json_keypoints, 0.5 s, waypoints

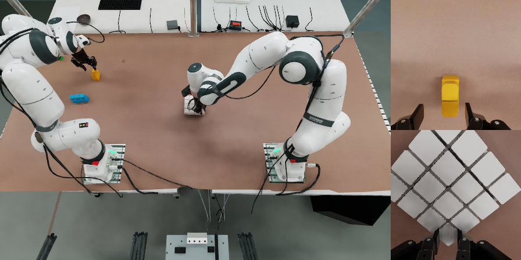R 278 -52 43, -12 -12 -98, 70 -72 0, 27. L 581 686 88, 0 0 -100, 6 -100 0, 61. Camera -300 -8 1109, 39 0 -92, -1 -100 -1
{"right": {"points": [293.3, -37.4, 161.4, 261.9, -35.1, 43.2, 295.0, -69.0, 43.3]}, "left": {"points": [581.2, 686.5, 208.0, 583.1, 645.7, 88.0, 578.6, 727.1, 88.0]}}

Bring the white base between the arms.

{"right": {"points": [294.1, -37.3, 150.9, 272.0, -44.6, 32.8, 285.9, -58.9, 32.7]}, "left": {"points": [582.3, 681.6, 195.4, 584.2, 640.5, 75.5, 579.7, 722.0, 75.3]}}
